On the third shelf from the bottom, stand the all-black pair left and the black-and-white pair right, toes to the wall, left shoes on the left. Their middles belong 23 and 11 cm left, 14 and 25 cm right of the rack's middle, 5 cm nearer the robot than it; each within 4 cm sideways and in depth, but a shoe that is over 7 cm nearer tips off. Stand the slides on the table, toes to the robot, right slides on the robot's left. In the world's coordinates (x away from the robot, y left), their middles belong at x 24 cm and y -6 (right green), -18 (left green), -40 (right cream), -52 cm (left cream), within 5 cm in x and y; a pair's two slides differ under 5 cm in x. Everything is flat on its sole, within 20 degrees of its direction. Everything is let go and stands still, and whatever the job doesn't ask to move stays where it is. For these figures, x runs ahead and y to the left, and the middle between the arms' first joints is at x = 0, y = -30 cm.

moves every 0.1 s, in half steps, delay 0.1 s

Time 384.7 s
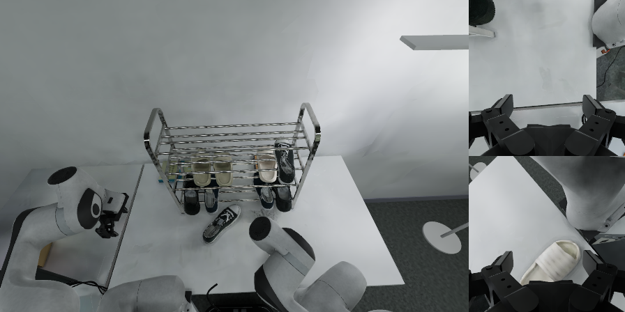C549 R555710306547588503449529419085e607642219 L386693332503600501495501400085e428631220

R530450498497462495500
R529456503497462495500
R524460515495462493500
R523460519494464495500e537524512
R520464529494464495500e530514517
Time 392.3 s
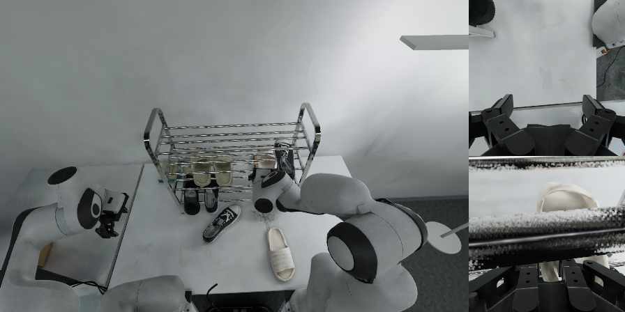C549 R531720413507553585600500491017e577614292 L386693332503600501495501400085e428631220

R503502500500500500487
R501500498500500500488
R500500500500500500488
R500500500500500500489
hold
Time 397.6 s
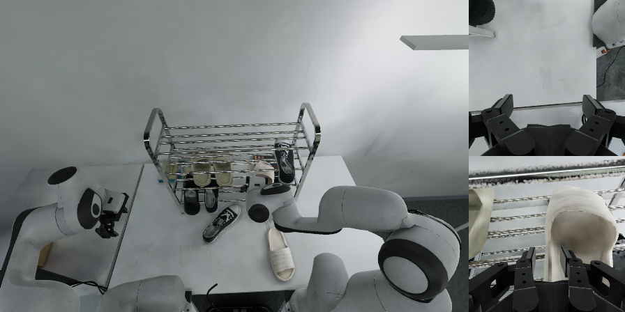C549 R521717393502568574600503495032e598617286 L386693332503600501495501400085e428631220

R502504545483492502500
R499508523492496501500e471494510
R499508520
R499506520
R504508524
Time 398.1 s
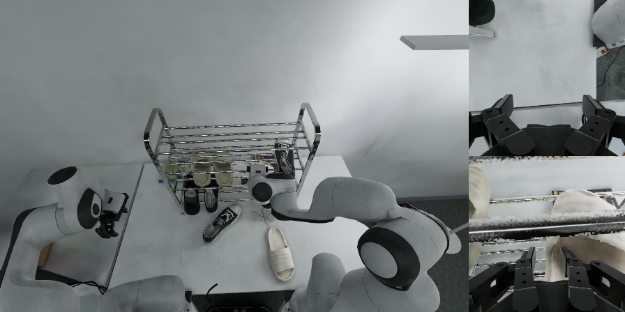C549 R521718401499575566600503498032e591616289 L386693332503600501495501400085e428631220

R500504516
R498502506
hold
R500498500500500500468
R500498500500500500468
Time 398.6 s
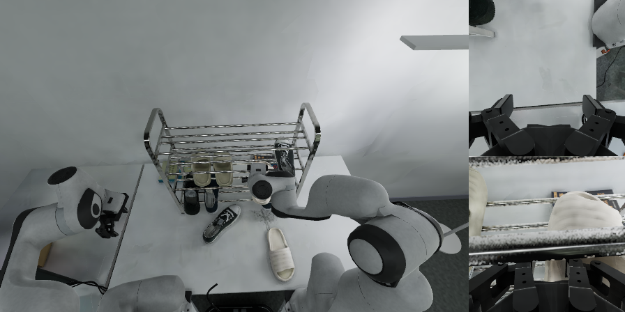C549 R522719404499575566600503498030e587615290 L386693332503600501495501400085e428631220

R500498500500500500472
R500500500498500499481
R500500500498500499488
R500500500500500500490
R500498500500500500490
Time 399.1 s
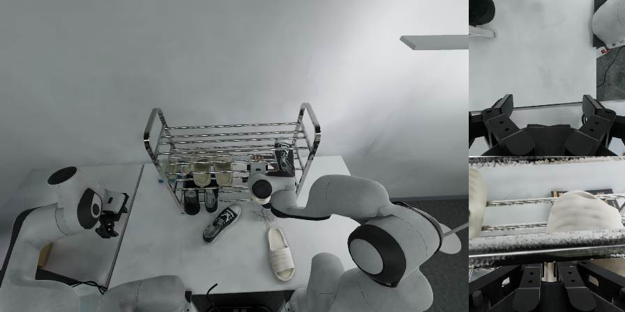C549 R522719404499575566600503498010e587615290 L386693332503600501495501400085e428631220

R500498500500500500491
R500500500
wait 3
R499494494
R500490487
R501488483
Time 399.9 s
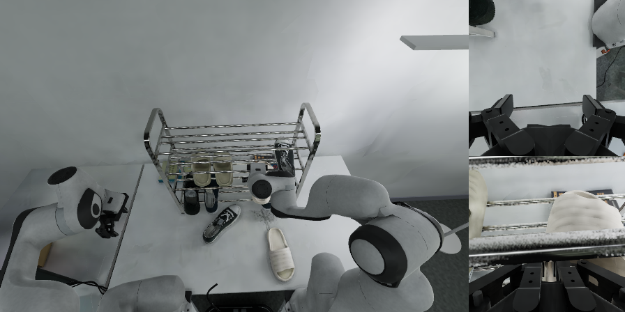C549 R521718403499575566600502498009e588615290 L386693332503600501495501400085e428631220

R504492485
R502494488
R501496493
hold
hold
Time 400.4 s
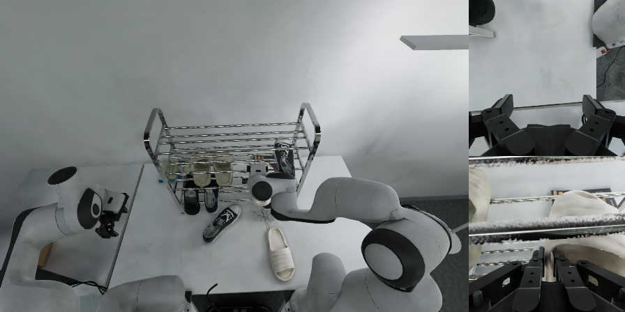C549 R522717400499575566600502498009e593616288 L386693332503600501495501400085e428631220

hold
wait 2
R506486479502516501491
R512472460503534503491
R513468446503542500491
R512478448502540501491
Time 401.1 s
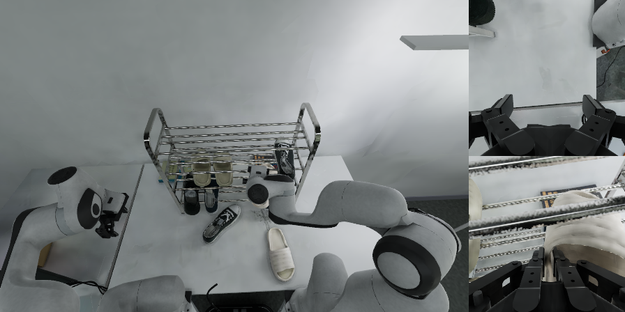C549 R523713395509574566598504483009e597617286 L386693332503600501495501400085e428631220

R515490453502540501491
R512494453502538501491
R512500453502540501491
R508506455502540504491
R507512457502540501491
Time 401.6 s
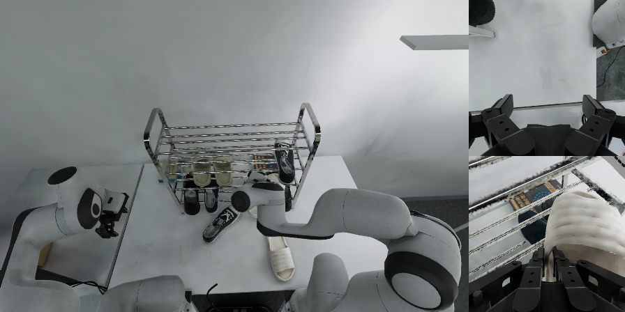C549 R527711383530574561586507449009e597616283 L386693332503600501495501400085e428631220

R504512460500538503491
R503514461500540503491
R503518461502540504491e453490498
R503522461502540501491
R502524463502538501491
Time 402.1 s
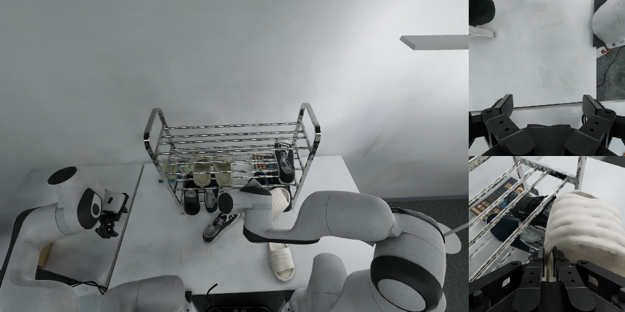C549 R529715372547574547561511422009e588614283 L386693332503600501495501400085e428631220

R502522466500540503491
R501522464502540504491
R501524464500540503491
R499526463500538503491
R499526466499540504491
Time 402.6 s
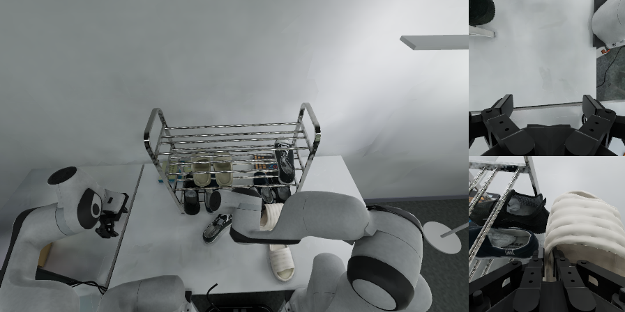C549 R530722363559575529529514405009e577613284 L386693332503600501495501400085e428631220

R498526467500540503491
R498528467500540503491
R498530467500538503491
R498530467499538504491
R500528469499540504491
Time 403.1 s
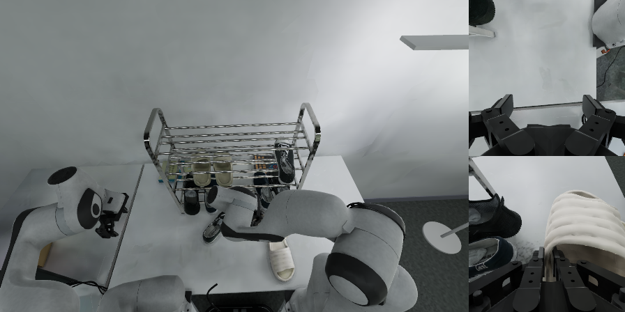C549 R530729354563578507493515401009e568613286 L386693332503600501495501400085e428631220

R497528469499540504491
R497530469499540504491
R497530469499538504491
R496530471499538504491
R497532469501540506491
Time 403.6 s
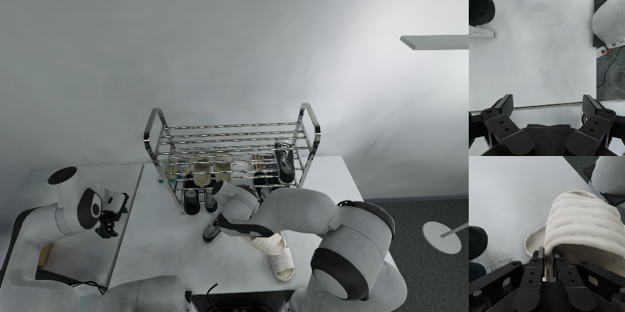C549 R530736346558580485458514410009e563614287 L386693332503600501495501400085e428631220

R497534469501540506491
R498534470499538504491
R498534470499538504491
R497536472499538504491
R500538472499540507491
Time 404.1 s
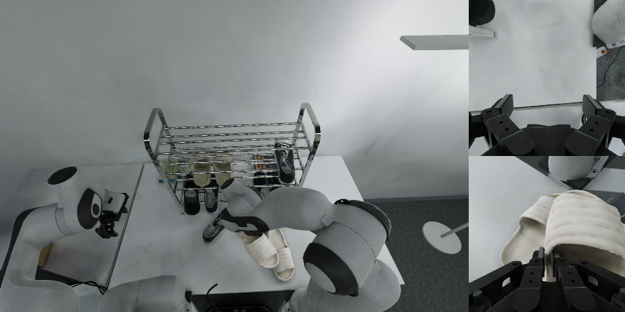C549 R530745338546582466428512431009e560615289 L386693332503600501495501400085e428631220

R503540474499540507491
R506542474501540506491
R509548474501538506491
R507552475501538506491
R510556482502536504491
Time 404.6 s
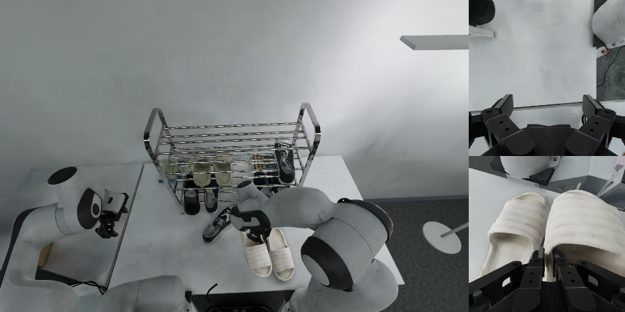C549 R531755331526584453408507462009e560615291 L386693332503600501495501400085e428631220

R509554489500528503491
R504544493500520503491
R501534498500512503491e476510517
R500528503e482510516
R502524504
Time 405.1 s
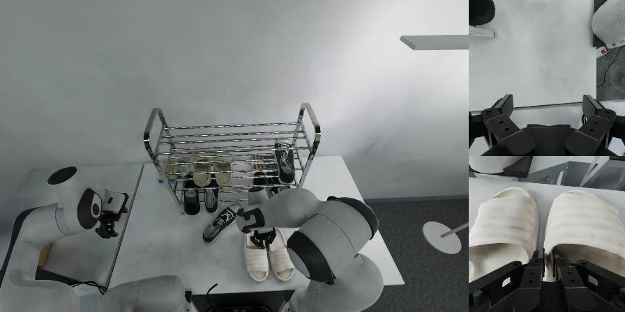C549 R533766329515585450402505480009e554618294 L386693332503600501495501400085e428631220

R499518502
R495514503
R496512505
R498516506
R498520506
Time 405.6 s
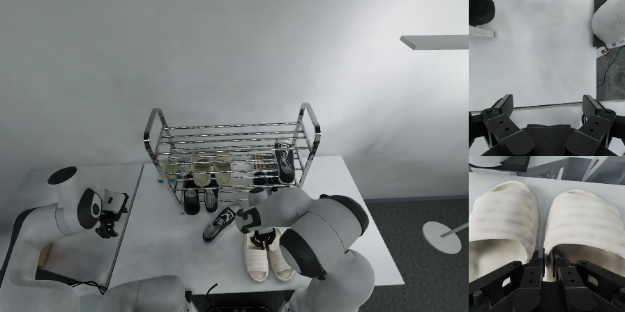C549 R534770329514585449402505481009e550619296 L386693332503600501495501400085e428631220

R499520507
R501516506
R500510503
R499506502
R499506502503502500519
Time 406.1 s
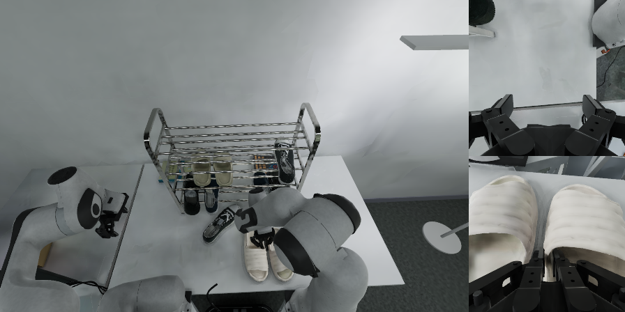C549 R533772330514585449402505481009e547621298 L386693332503600501495501400085e428631220

R499506502503502500519
R500504500500502500518
R500498497497500500510
hold
hold
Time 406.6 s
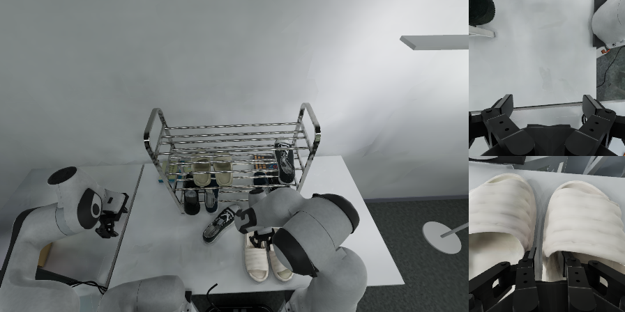C549 R533773330514585450402505481028e547621297 L386693332503600501495501400085e428631220

hold
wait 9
R499486517514500501500
R498470534530500501500
R487460535532490502540
R478464524523480501540
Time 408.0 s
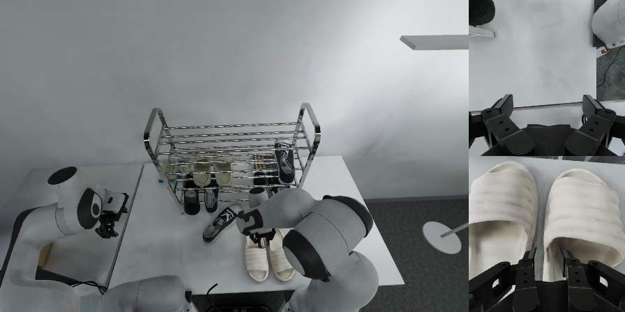C549 R532769335513591461402506480030e553618295 L386693332503600501495501400085e428631220

R464476525515472497540
R455480523511466496540
R452482515507466495537
R455484515505466494529
R456488510502464494521
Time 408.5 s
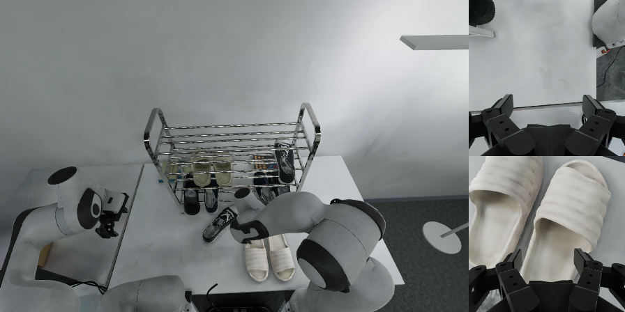C549 R522762341523595477412511454068e557616290 L386693332503600501495501400085e428631220

R453488511502464494513
R451490509501464496500
R454492509501464496500
R454494506499464494500
R454492506499464494500
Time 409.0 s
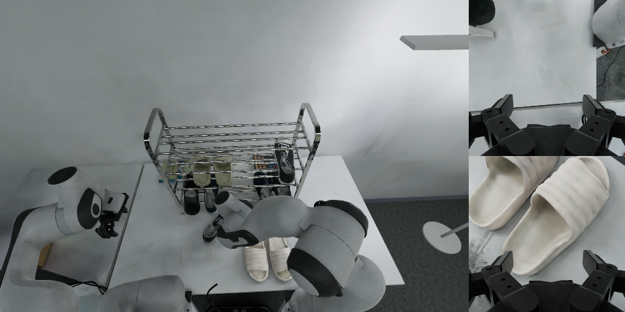C549 R511759343533594488433514427085e550617289 L386693332503600501495501400085e428631220

R451492506498464496500
R454494506500464497500
R454496506498464496500
R453496503498464496500
R451494504497464497500
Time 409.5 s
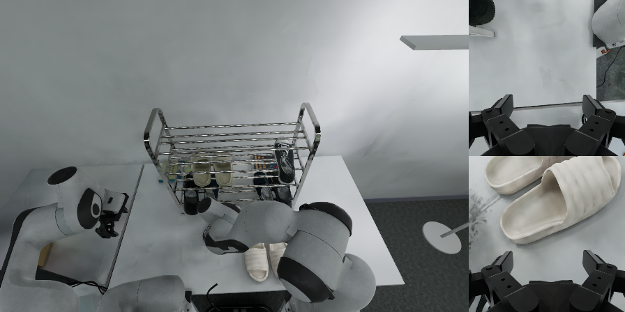C549 R498757344538592500462515409085e544619288 L386693332503600501495501400085e428631220

R452494505497464497500
R455494505496464499500
R452496505496464499500
R453498503496464499500
R452500505496464499500
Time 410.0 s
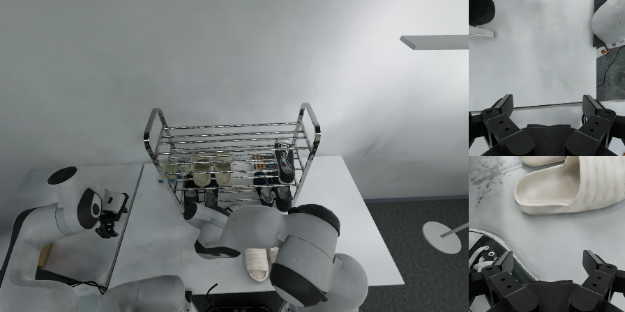C549 R486755345538592509496512401085e539622287 L386693332503600501495501400085e428631220

R452502505496464499500
R454502506494464501500
R455504505494464501500
R455504505493464502500
R458504504493464502500
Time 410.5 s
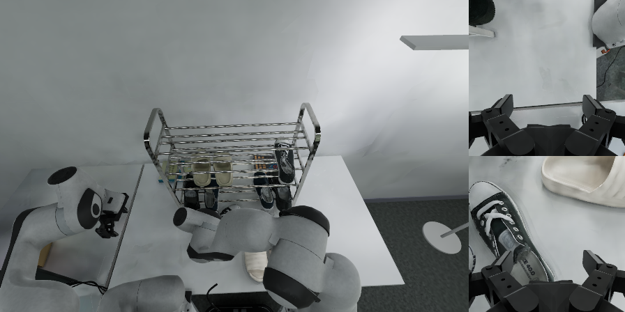C549 R475755347534593517530507405085e535624287 L386693332503600501495501400085e428631220

R459504506493466502500
R475504503497480500500
R477504502497482500500
R476502501494478501500e498504512
R473502501493480502500
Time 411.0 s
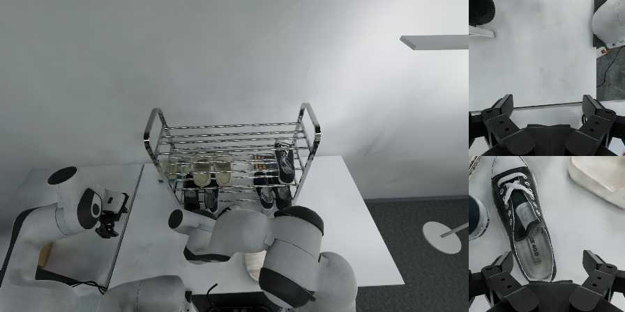C549 R467755347528594521552503415085e533625287 L386693332503600501495501400085e428631220

R485502503497488500500
R487504500497490500500
R483504496497486500500
R482502500496486502500
R482504500496486502500
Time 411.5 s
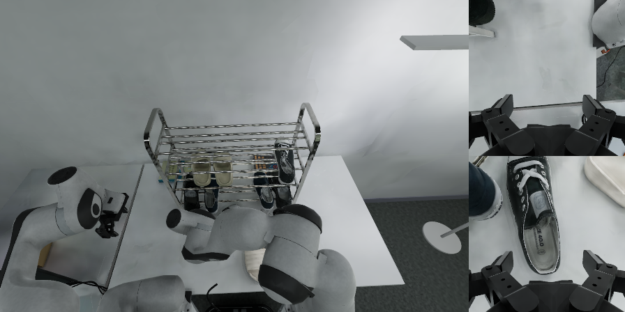C549 R463755348525594521563501423085e532626289 L386693332503600501495501400085e428631220

R483504499496486502500
R487504497497492500500
R494504498
R497502497
R497502497
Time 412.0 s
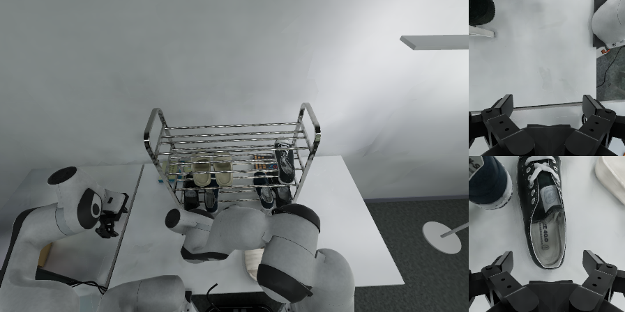C549 R461755348523595522569500428085e532626289 L386693332503600501495501400085e428631220

R497502497
R498502496
R498502499
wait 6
R508524506
R513550513
R516566518
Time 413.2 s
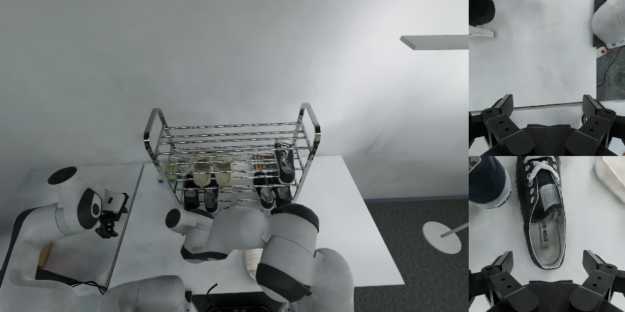C549 R461758349523595521569499427085e531627290 L386693332503600501495501400085e428631220

R512560517
R507528511
R506522508
R509524508
R508524506
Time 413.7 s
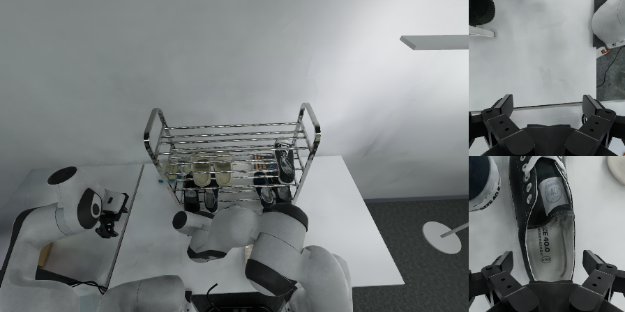C549 R464769352523595521569499427085e526631293 L386693332503600501495501400085e428631220

R505522507
R502514507
R505516507
R503512505
hold
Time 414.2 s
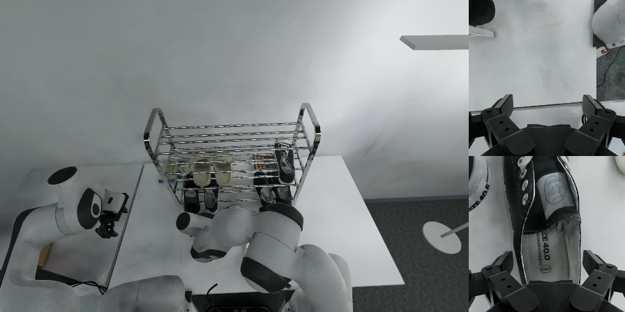C549 R466774353523595521569499427085e523634294 L386693332503600501495501400085e428631220

hold
R500498500502498501460
R500498500502500501460
R500500500502500501460
R500500500500500500460
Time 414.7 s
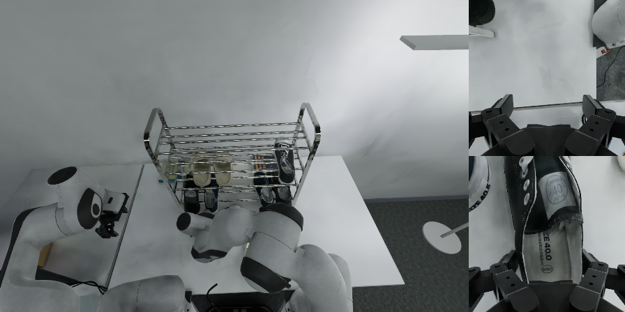C549 R465774353522595522569500428070e523634294 L386693332503600501495501400085e428631220

R503502500500500500460
R503502500500500500460
R503502500500500500460
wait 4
R499498494
R498496490
R494494485
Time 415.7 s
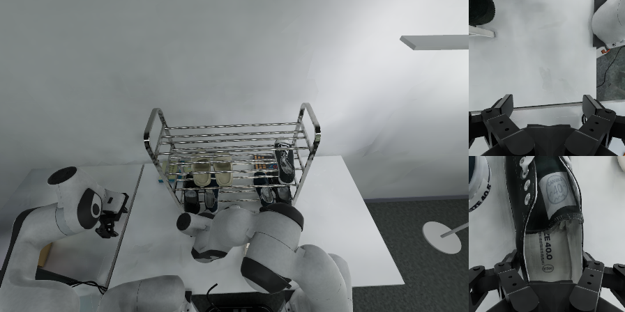C549 R465774353522595522569500428066e523633294 L386693332503600501495501400085e428631220

R491492482
R490490487
R492490494
R494490501
R494492501
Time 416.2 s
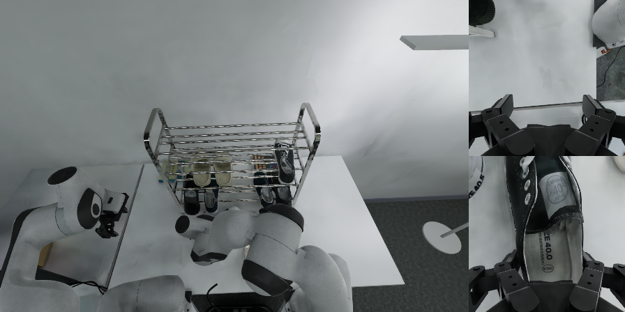C549 R465774350523595522569500428066e524633293 L386693332503600501495501400085e428631220

R494492501
R494492501
R494494501
R497498500
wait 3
R521462486500494497490
R546422473501488496490
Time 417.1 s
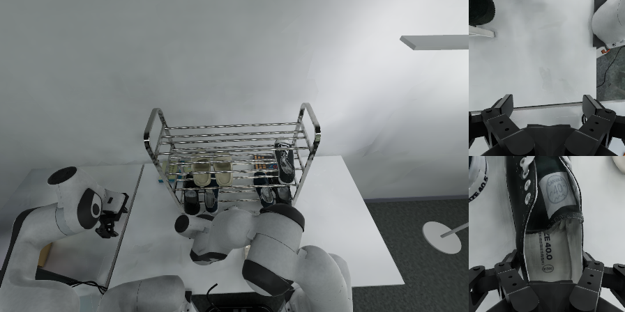C549 R465772350523595522570500428066e526631292 L386693332503600501495501400085e428631220

R565392465503484497490
R565394468503484500490
R561410475503484497490
R559408478503482497490
R559402478504482498490
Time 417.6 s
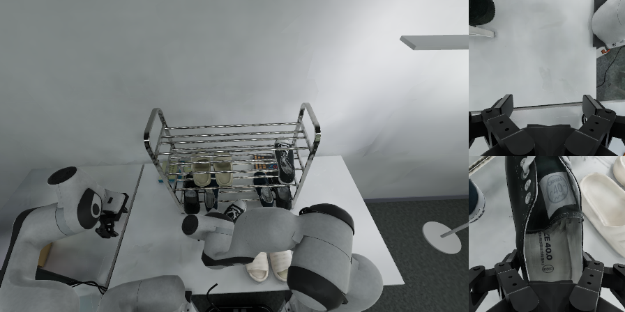C549 R479748343522594526579499439066e550617285 L386693332503600501495501400085e428631220

R560402480504482498490
R562406484505480497490
R558406483504480498490
R559404484504480498490
R563404486504480498490
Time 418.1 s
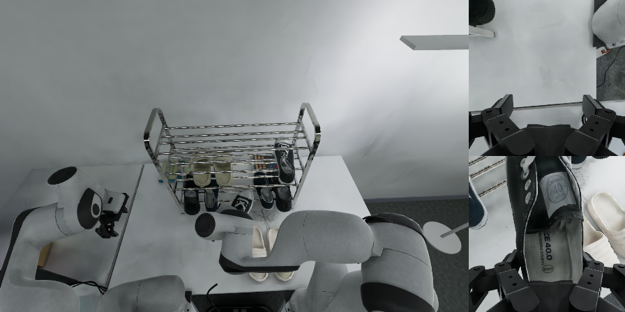C549 R494722339518593533589499454066e581613276 L386693332503600501495501400085e428631220

R560404492506480499490e614526451
R562406494506480499490e609536449
R564406501506478499490
R563408505503478500490
R563414528502476501490
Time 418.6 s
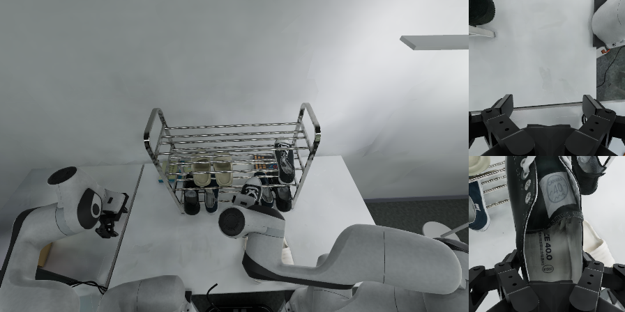C549 R510697337512591539596500471066e610621266 L386693332503600501495501400085e428631220

R563422543500474500490
R554446554497478500490
R544464551496482499490
R535476552494482501490e511510499
R521482535497490500490e505504497
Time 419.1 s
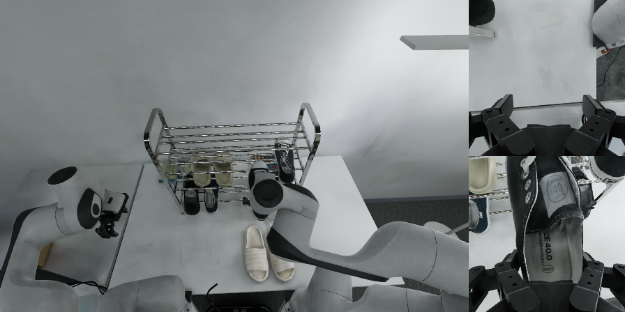C549 R524682348504592538600499491066e624630263 L386693332503600501495501400085e428631220

R523490542496492502490
R521502550494488501490
R528500570490486502490
R518496548494490501490
R503498544497494500490
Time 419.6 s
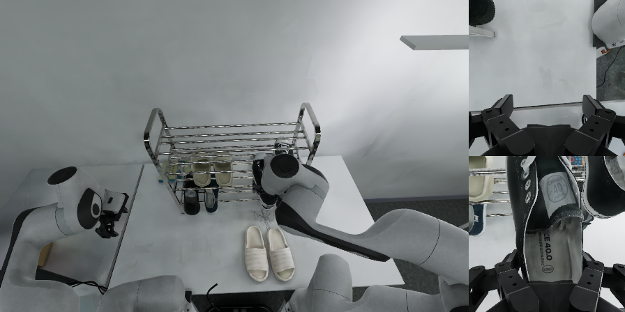C549 R532681361500595533600500500066e625630265 L386693332503600501495501400085e428631220

R499506556497496500490
R503506559
R498502560
R490498556
R495500547e469478513
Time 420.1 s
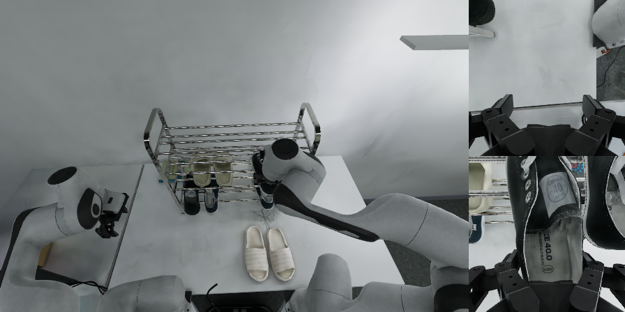C549 R533682373499595530600500502066e620626271 L386693332503600501495501400085e428631220

R496500543e470480512
R492498535
R495500545
R495502532
R494500521
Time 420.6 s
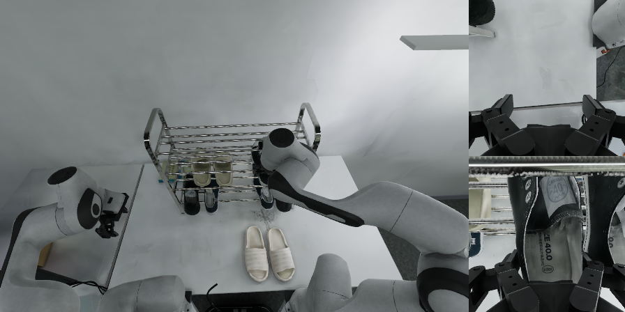C549 R532682384500595531600500502066e613622275 L386693332503600501495501400085e428631220

R496502520
R494502523
R494502521
R493502515
R497506513
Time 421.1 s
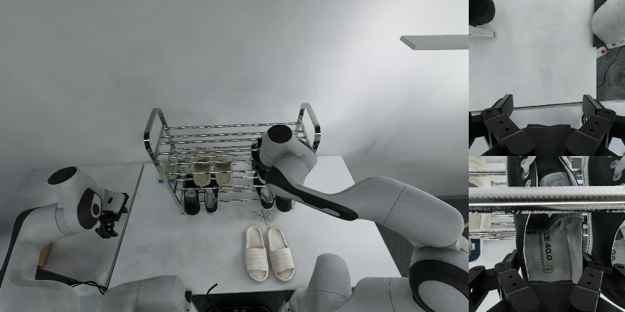C549 R532682388500595531600500502066e610621278 L386693332503600501495501400085e428631220

R497510510
R495512509
R496510507
R496506505
R497504503502498501514
